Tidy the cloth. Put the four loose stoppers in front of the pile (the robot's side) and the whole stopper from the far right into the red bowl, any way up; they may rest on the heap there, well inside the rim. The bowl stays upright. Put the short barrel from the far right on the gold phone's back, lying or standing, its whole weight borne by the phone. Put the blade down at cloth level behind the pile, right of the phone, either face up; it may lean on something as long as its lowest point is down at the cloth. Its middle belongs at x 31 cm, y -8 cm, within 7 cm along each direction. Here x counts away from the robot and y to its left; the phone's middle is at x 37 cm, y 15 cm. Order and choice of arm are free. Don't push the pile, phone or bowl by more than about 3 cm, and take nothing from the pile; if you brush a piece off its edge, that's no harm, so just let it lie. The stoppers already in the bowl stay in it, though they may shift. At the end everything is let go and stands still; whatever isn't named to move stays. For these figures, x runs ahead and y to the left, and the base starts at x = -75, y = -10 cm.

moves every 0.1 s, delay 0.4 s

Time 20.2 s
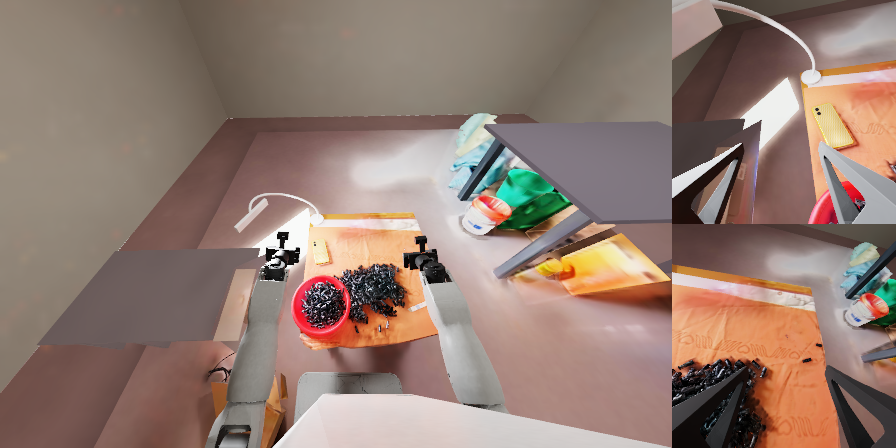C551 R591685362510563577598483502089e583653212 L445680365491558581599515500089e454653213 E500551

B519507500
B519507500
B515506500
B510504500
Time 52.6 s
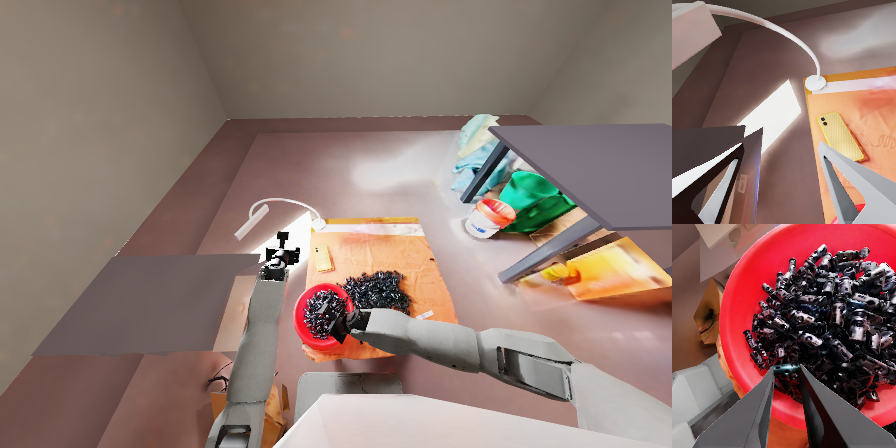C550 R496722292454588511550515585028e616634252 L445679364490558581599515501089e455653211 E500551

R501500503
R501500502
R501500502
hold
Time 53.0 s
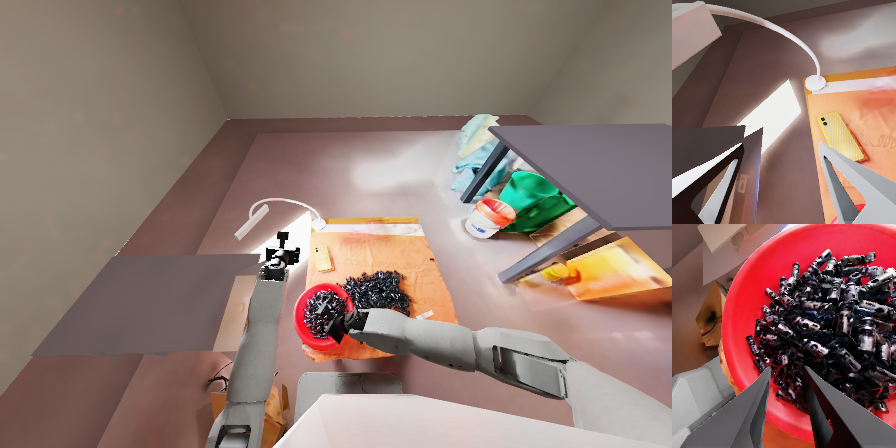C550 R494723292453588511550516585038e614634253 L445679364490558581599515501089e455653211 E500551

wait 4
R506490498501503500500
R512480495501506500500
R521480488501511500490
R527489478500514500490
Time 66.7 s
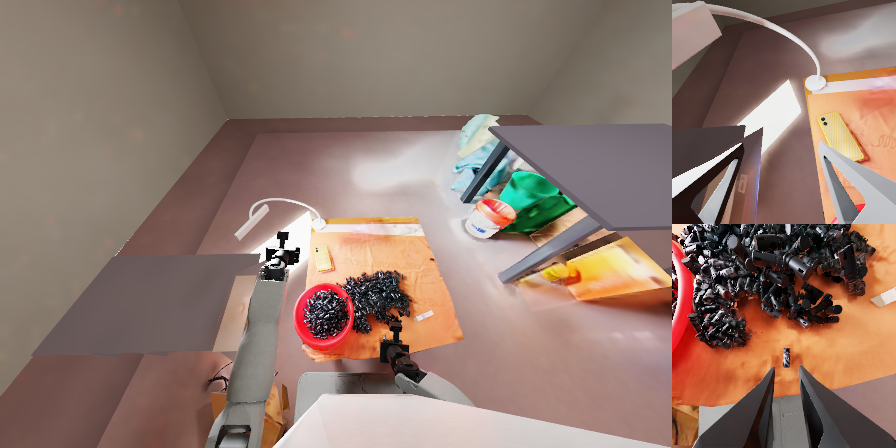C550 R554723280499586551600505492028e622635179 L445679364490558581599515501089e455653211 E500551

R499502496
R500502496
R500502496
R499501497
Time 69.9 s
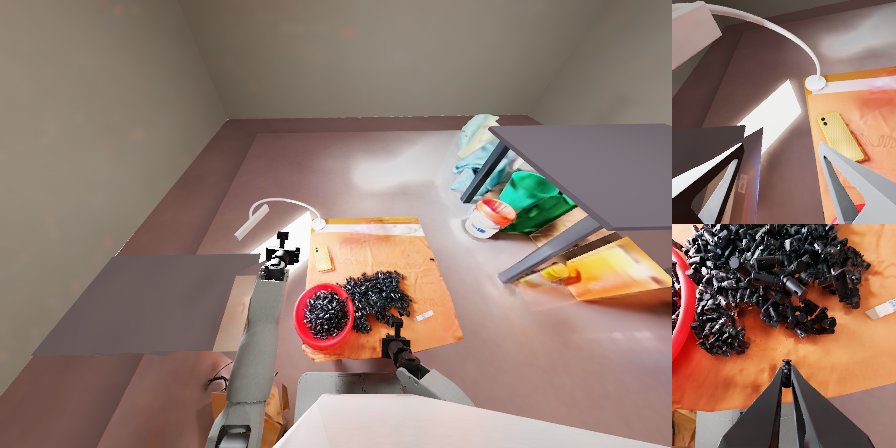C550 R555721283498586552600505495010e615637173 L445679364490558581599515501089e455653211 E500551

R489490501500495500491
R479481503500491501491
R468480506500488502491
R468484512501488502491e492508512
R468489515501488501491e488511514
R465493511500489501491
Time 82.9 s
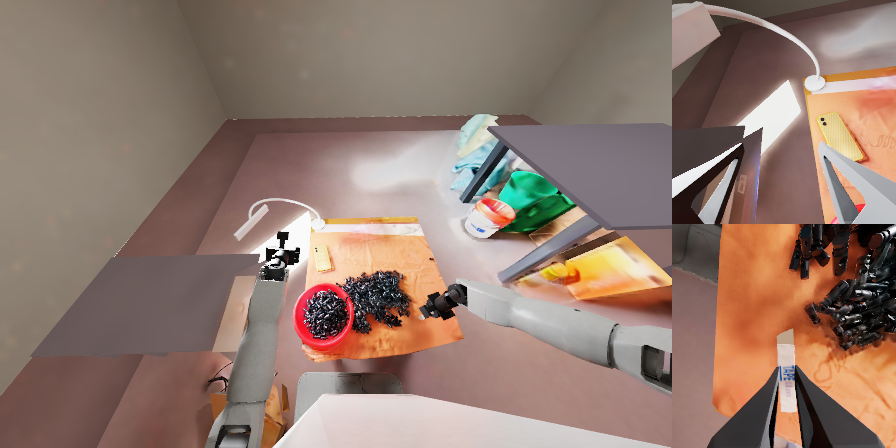C550 R602723305477597488464503593017e659598243 L445679364490558581599515501089e455653211 E500551

R477484527501509500490
R472490527501508501490
R470493527501508501490
R470496529501509501490
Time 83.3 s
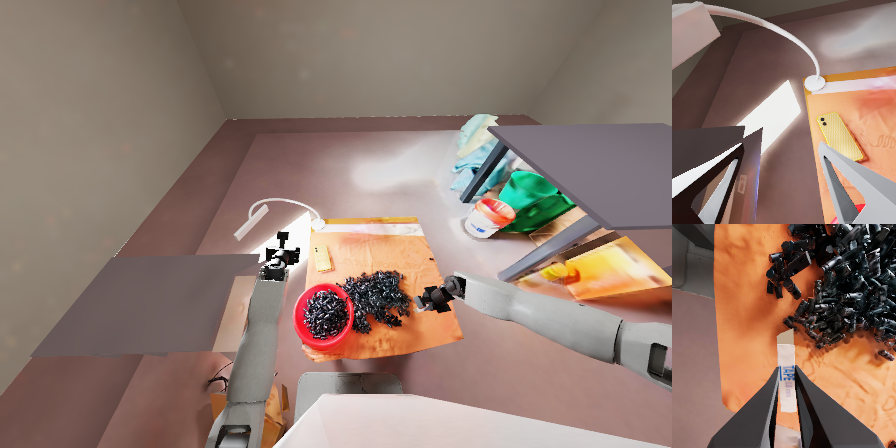C550 R596714311476597491478504597017e659597244 L445679364490558581599515501089e455653211 E500551

R472497530501509501490
R473498530501509500490
R472498530501509500490
R471498530501509501490e477518514
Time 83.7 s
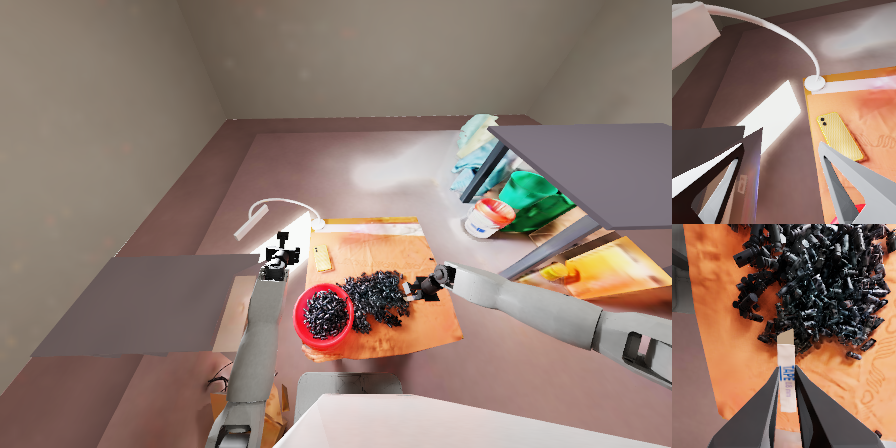C550 R586711320475597494490504599017e655601249 L445679364490558581599515501089e455653211 E500551

R471498530501509501490e476518514
R471499527500509501490
R471503522499509500490
R470501525500509500490
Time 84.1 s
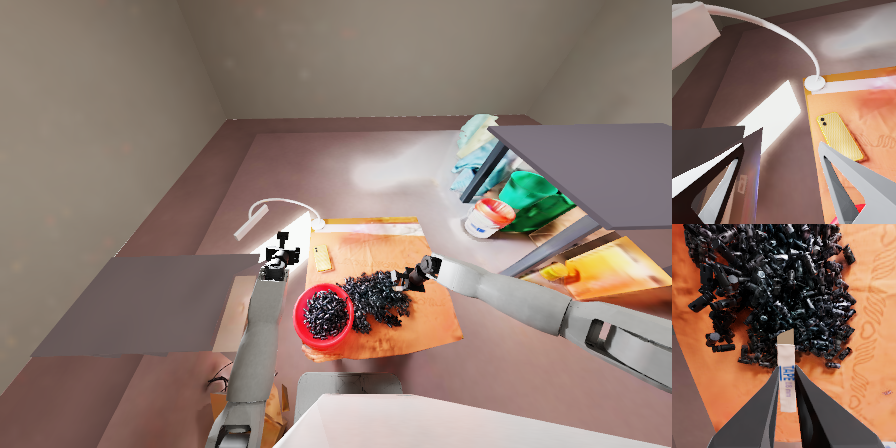C550 R577711330475597497502504600017e648606255 L445679364490558581599515501089e455653211 E500551

R470498529501509501490
R471498529501509501490
R472500529501509500490
R472503529501509500490
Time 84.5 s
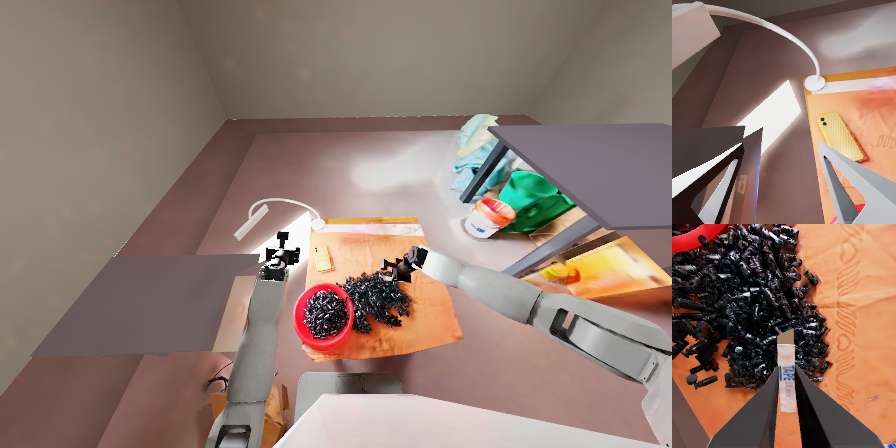C550 R566711342475597501517504598017e638612261 L445679364490558581599515501089e455653211 E500551

R470505528501509501490
R472510526501509501490
R474514524500509501490
R477522520500509500490
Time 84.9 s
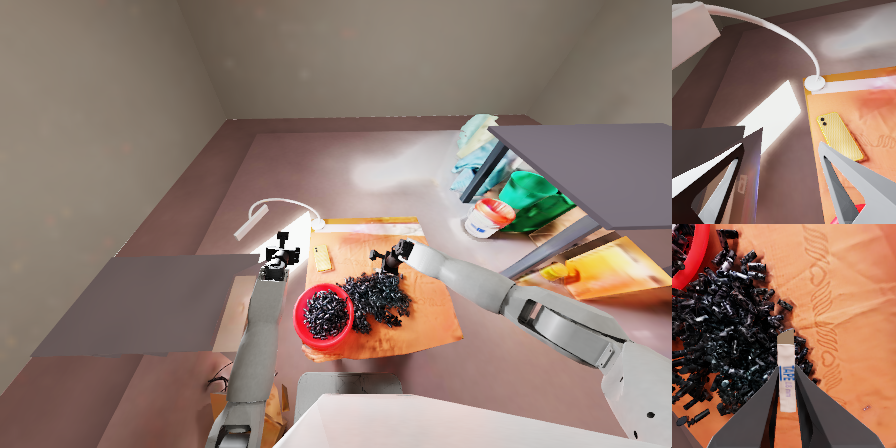C550 R556712352475597505530503595017e627618267 L445679364490558581599515501089e455653211 E500551

R479525518500509500490
R485516509500505501490
R488516505500505501490
R492518507500506500490
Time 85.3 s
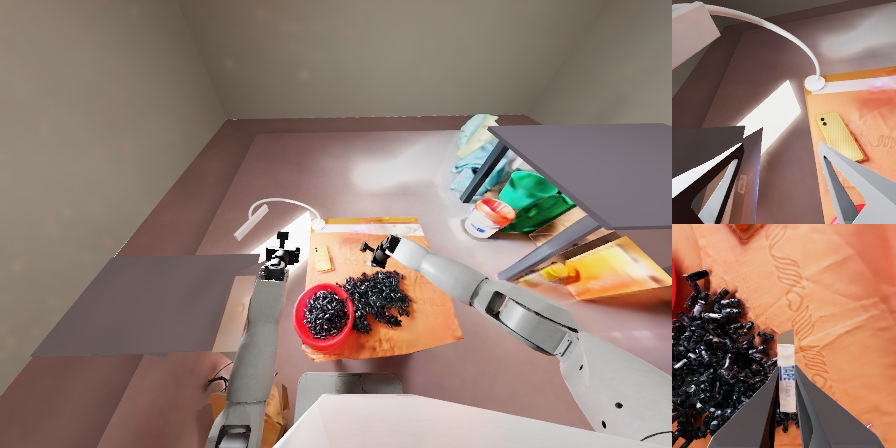C550 R547716363475597509543503590017e613622272 L445679364490558581599515501089e455653211 E500551

R496520508500506499490
R491513503
R491509503500502501490
R494508505
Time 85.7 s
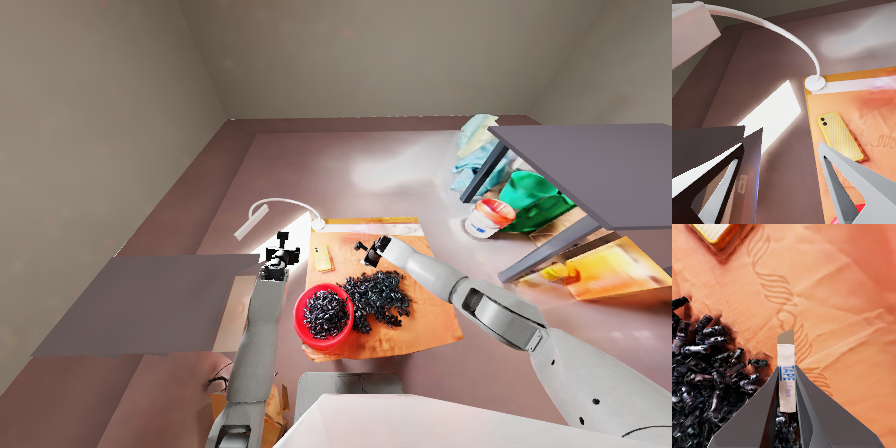C550 R541723368476596511551503586017e602626274 L445679364490558581599515501089e455653211 E500551

R496508506
R497507505501502500490
R497505504
R496504504
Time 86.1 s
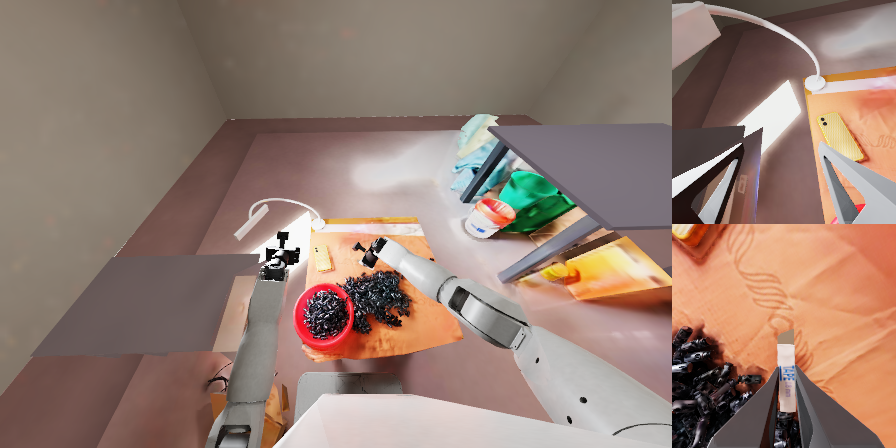C550 R539729369477597512555503584017e594627275 L445679364490558581599515501089e455653211 E500551

R497504504
R497504504
R497502505
R497501504501500500514
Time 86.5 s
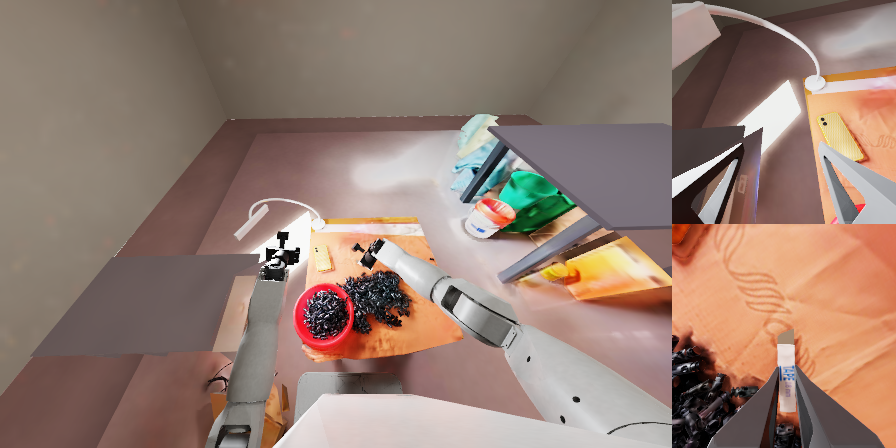C550 R538732370477597512556503583017e590628276 L445679364490558581599515501089e455653211 E500551

R498499503501500500513
R498499502501500500511
R499500501
hold
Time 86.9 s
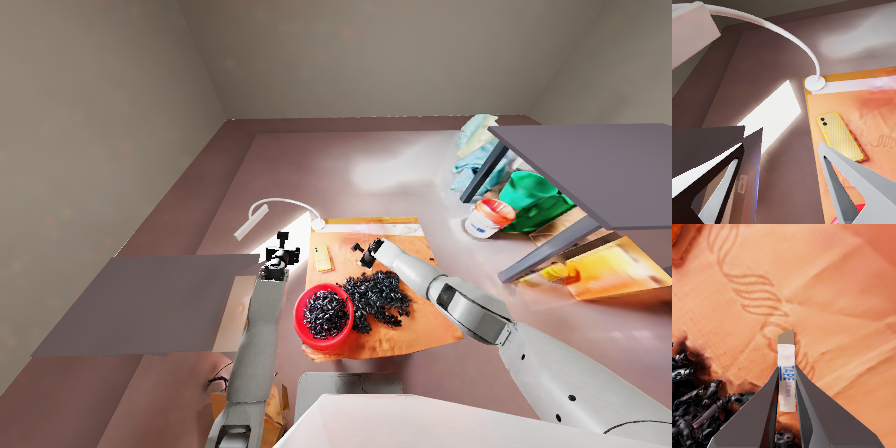C550 R538733371477597512557504582017e587628277 L445679364490558581599515501089e455653211 E500551

hold
hold
hold
hold
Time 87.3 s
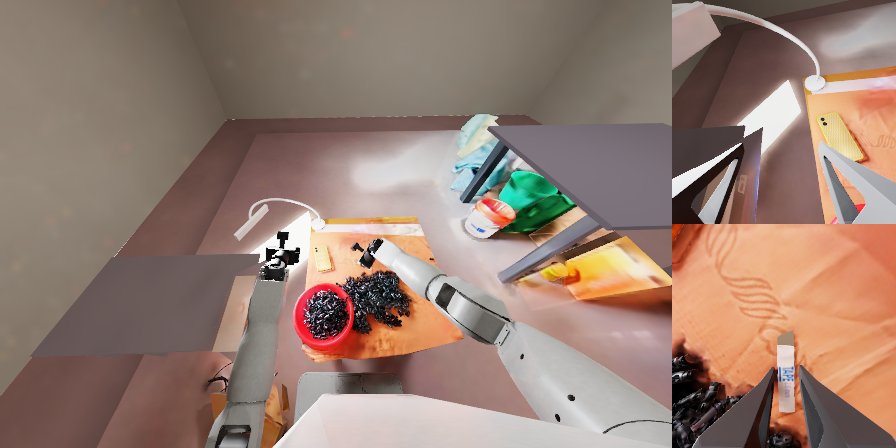C550 R537733372477597513557503582028e587628277 L445679364490558581599515501089e455653211 E500551

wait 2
R506487500500502500500
R512475500501504501500
R524473501501508502510
R538478502501511501510
R544487498500511500506
R543493494500511500500
R540497495501511501500
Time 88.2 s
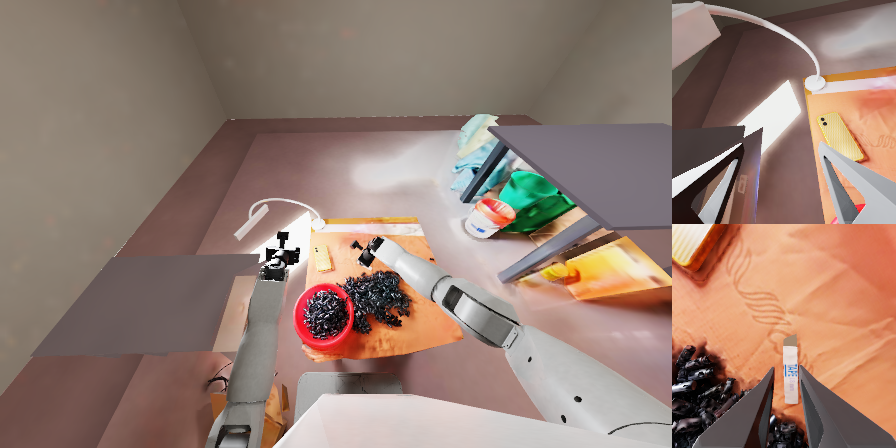C550 R536726372475596515559503581030e592628275 L445679364490558581599515501089e455653211 E500551

R539498496501510501500
R539501495500510501500
R541501496500511501500
R542502497501511501500
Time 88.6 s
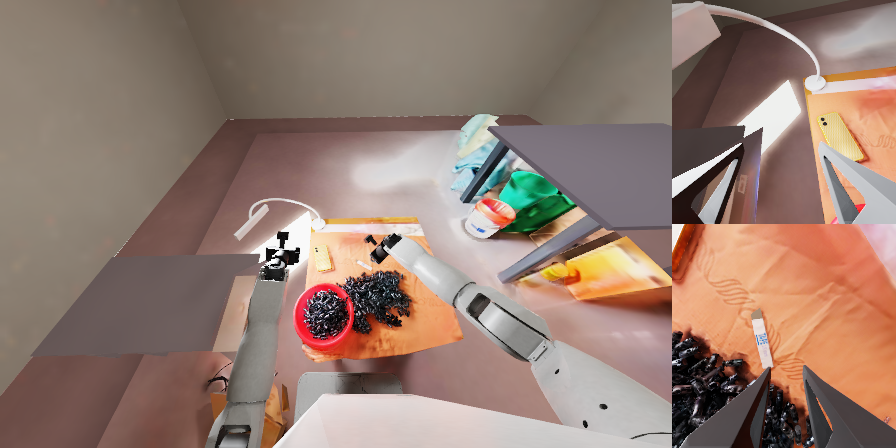C550 R552720373477595521572502570037e605629269 L445679364490558581599515501089e455653211 E500551

R540503496501511501500
R539503496501510501500
R538503496501510501500e517498487
R539502497501511500500e517497488
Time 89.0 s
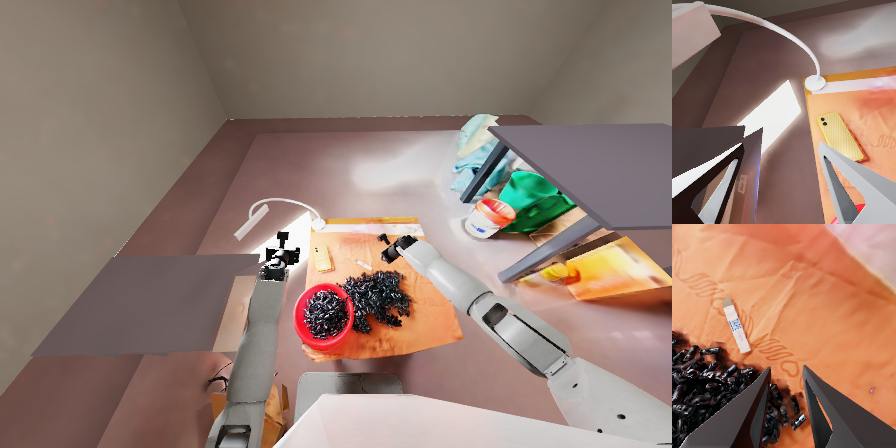C550 R566718374478594526581503558037e611630263 L445679364490558581599515501089e455653211 E500551

R542499499502511500500
R541499499502510500500
R539501497501510501500
R539503496501511501500
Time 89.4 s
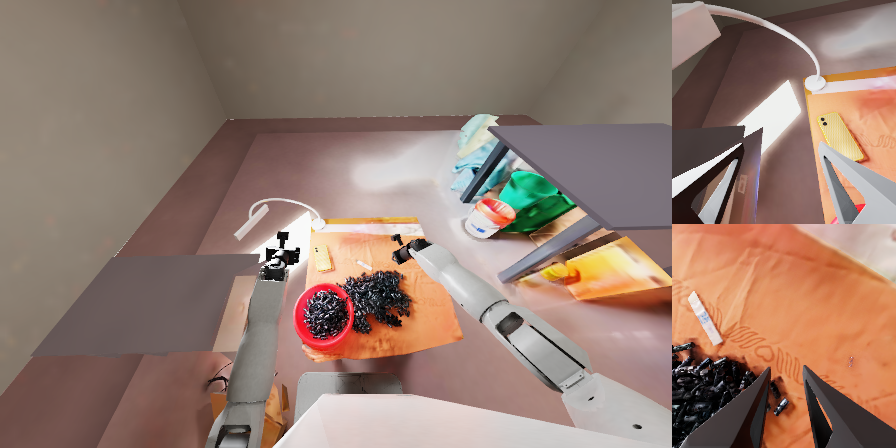C550 R579719373479593531588504547037e616631258 L445679364490558581599515501089e455653211 E500551

R539502497502511500500
R539502497502510500500
R539503496501510500500
R541502497501511500500
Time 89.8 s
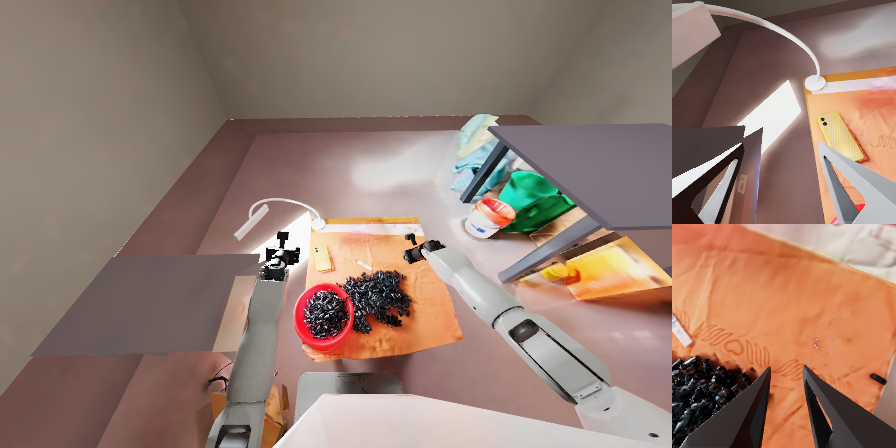C550 R596717374484591537595504531037e621631253 L445679364490558581599515501089e455653211 E500551

R540501498502511500500e511495495
R539503498502511500500e510495497
R541503499501510499500
R527502500501506499500
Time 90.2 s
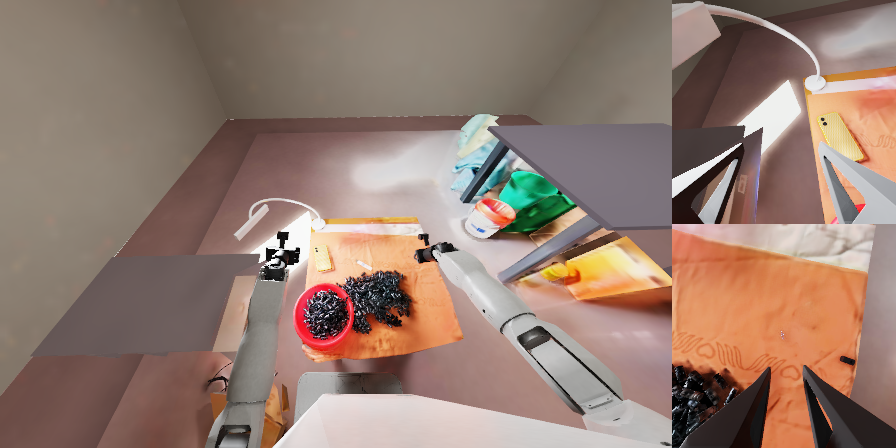C550 R610717375489590542599504517037e623631250 L445679364490558581599515501089e455653211 E500551

R520503501501505500500
R521506501501506500500
R521506502501506500500
R515505501500505500500
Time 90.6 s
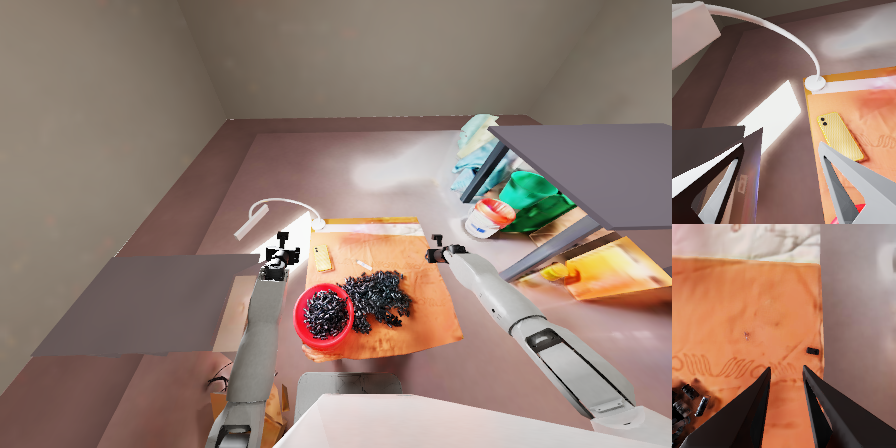C550 R624718375496589546600504502037e625630249 L445679364490558581599515501089e455653211 E500551

R506505504
R501506507
R499504508
R500504506
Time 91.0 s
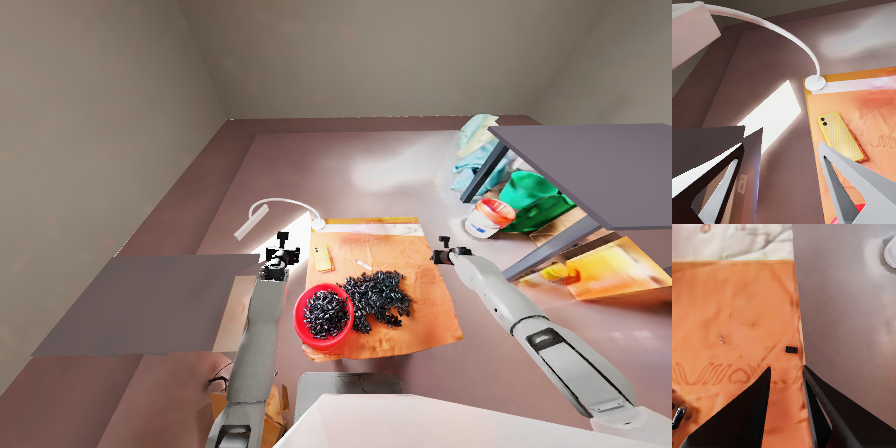C550 R633721374499588547600503495037e625630249 L445679364490558581599515501089e455653211 E500551

R500505504
R501506504
R500505505
R499502505
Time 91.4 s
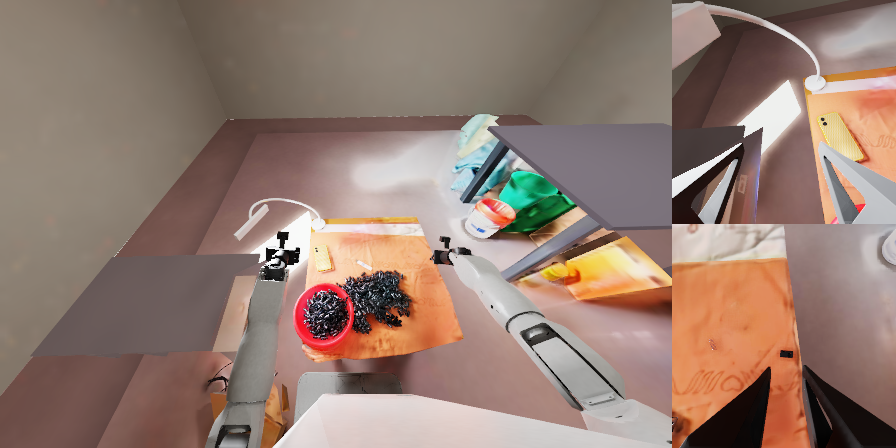C550 R634723376500588547600504493037e623630252 L445679364490558581599515501089e455653211 E500551

R499499504
R500498503
hold
hold
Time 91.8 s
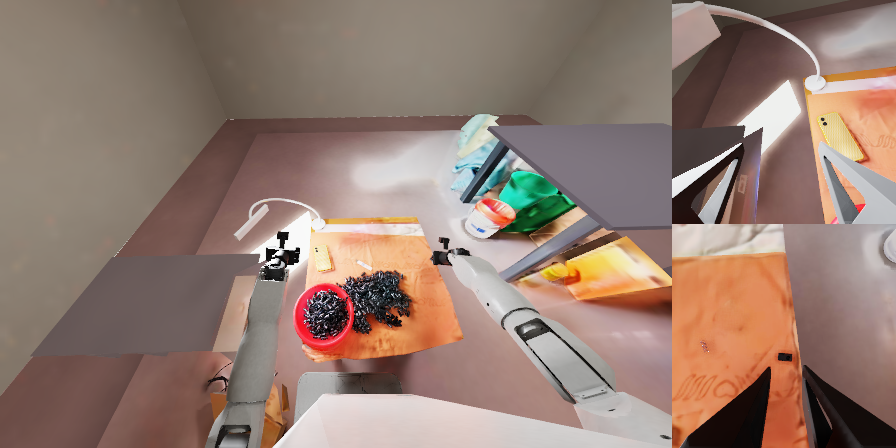C550 R634726376500588547600504493037e621630254 L445679364490558581599515501089e455653211 E500551

hold
hold
hold
hold
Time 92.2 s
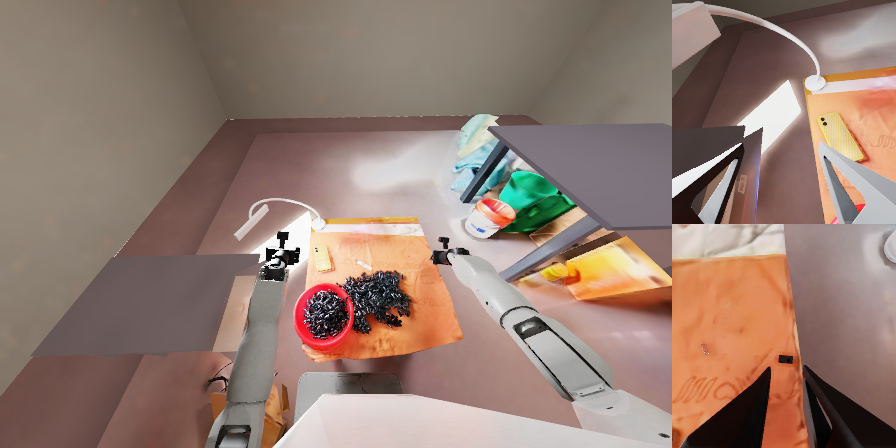C550 R634726377500588547600504493037e621630255 L445679364490558581599515501089e455653211 E500551

hold
R499505502501502500500
R498511504501503500500
R496514505500503500500
R496513506
R497508507
R499504506
R499503504
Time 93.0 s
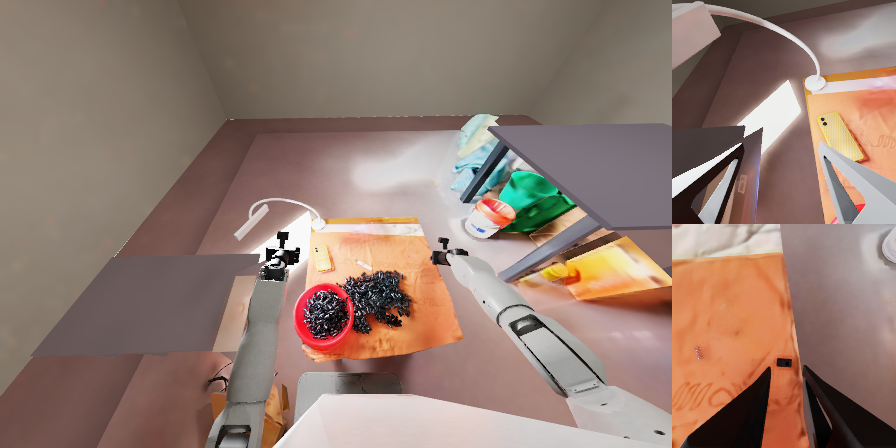C550 R635729378501588548599504491037e619630257 L445679364490558581599515501089e455653211 E500551

R499503502
R498502501500501500463
R498501501500501500463
R499500501500501500478
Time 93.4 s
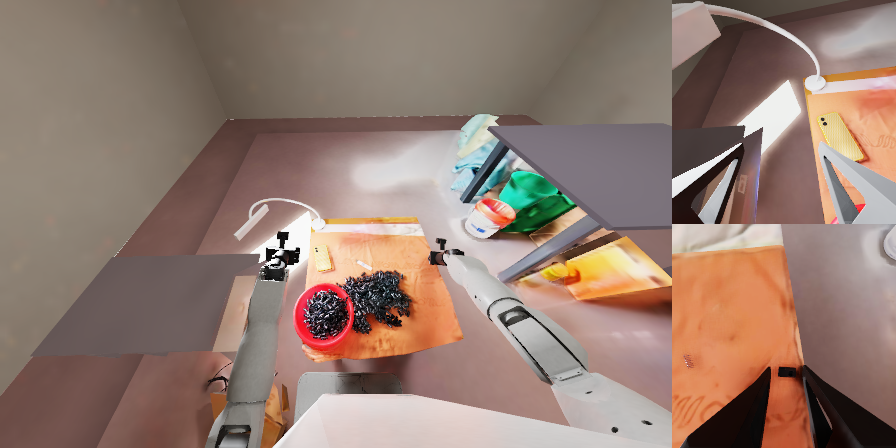C550 R634732380502588548599504490037e614629262 L445679364490558581599515501089e455653211 E500551

R499500500500500501483
R500501499500500500483
R500501499500500500483
R500491499
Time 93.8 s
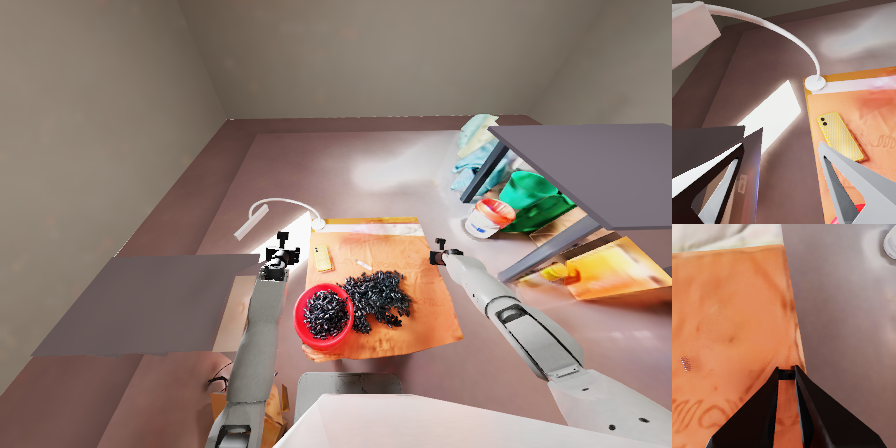C550 R634733380502588548599504489018e613629263 L445679364490558581599515501089e455653211 E500551

R500482497
R500472497
R507470492
R507483492
R504496494
R501503496
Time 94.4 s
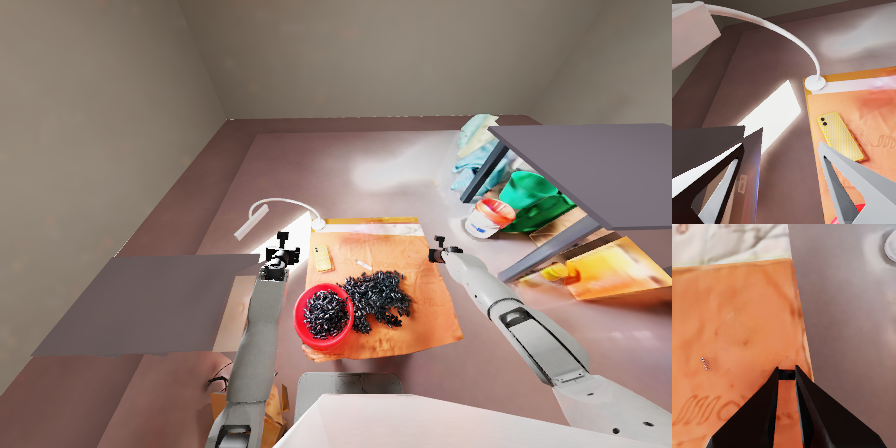C550 R631729381501588548599505490018e615630261 L445679364490558581599515501089e455653211 E500551

R499503497
R499503497
R499502498
R499501498
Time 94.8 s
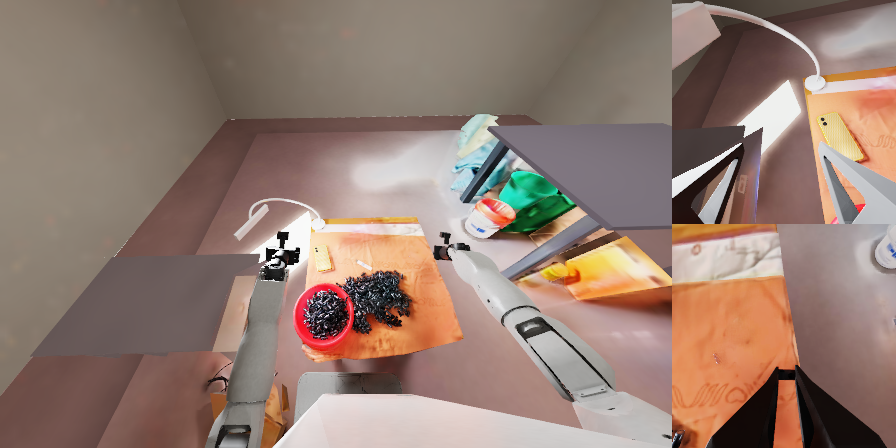C550 R634720380502587549599504489018e621629255 L445679364490558581599515501089e455653211 E500551

hold
hold
hold
hold
hold
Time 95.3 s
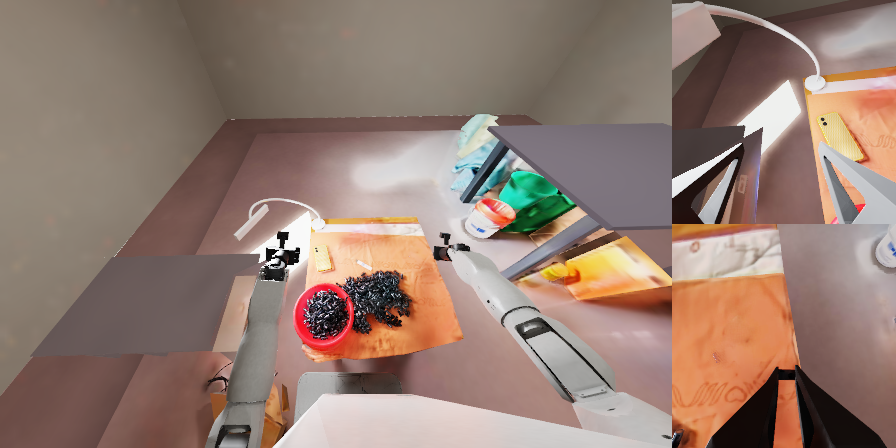C550 R634721380502587549599504489018e621630255 L445679364490558581599515501089e455653211 E500551

R487496501500499500490
R474493500500497500490
R463494501501495501490
R461498500501495501490
R462500499501495500490
R461501498501495500490
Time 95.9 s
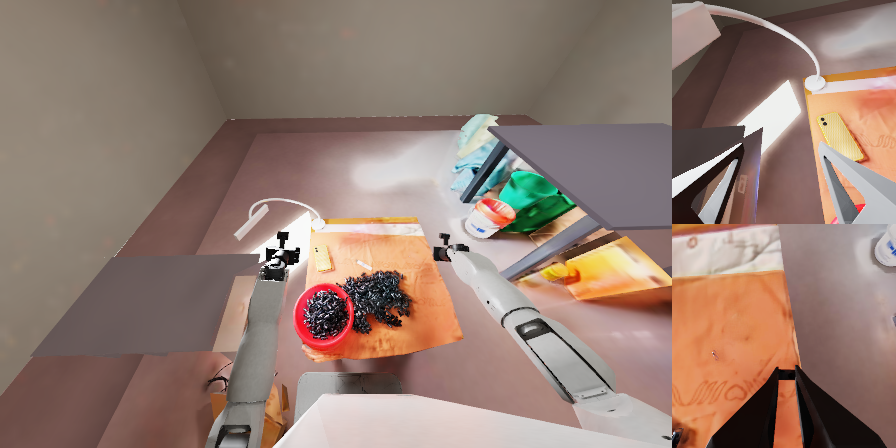C550 R632720379502588548599503490018e621630254 L445679364490558581599515501089e455653211 E500551

R462501499501495500490
R462500499501496500490
R462500500501496500490
R461500500501495501490
